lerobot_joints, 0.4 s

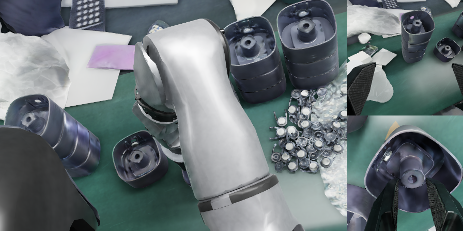R joints -127 -18 140 -11 -112 -12 -23, 226 -37 41, -1 0 -100, -81 -59 1, 28. L joints 34 65 99 -35 -57 84 -64, 169 280 260, 76 -32 -57, -38 -92 1, 82. Camera -48 -193 702, 47 25 -84, -9 -94 -33
{"right_j1.pos": -127.4, "right_j2.pos": -17.8, "right_j3.pos": 139.9, "right_j4.pos": -10.7, "right_j5.pos": -111.5, "right_j6.pos": -12.5, "right_j7.pos": -23.2, "right_grip.pos": 34, "left_j1.pos": 34.4, "left_j2.pos": 65.3, "left_j3.pos": 99.4, "left_j4.pos": -35.1, "left_j5.pos": -56.8, "left_j6.pos": 83.9, "left_j7.pos": -64.2, "left_grip.pos": 100}

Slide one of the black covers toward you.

{"right_j1.pos": -127.3, "right_j2.pos": -18.1, "right_j3.pos": 141.0, "right_j4.pos": -10.5, "right_j5.pos": -111.3, "right_j6.pos": -12.3, "right_j7.pos": -23.3, "right_grip.pos": 0, "left_j1.pos": 34.4, "left_j2.pos": 65.3, "left_j3.pos": 99.4, "left_j4.pos": -35.1, "left_j5.pos": -56.8, "left_j6.pos": 83.9, "left_j7.pos": -64.2, "left_grip.pos": 100}
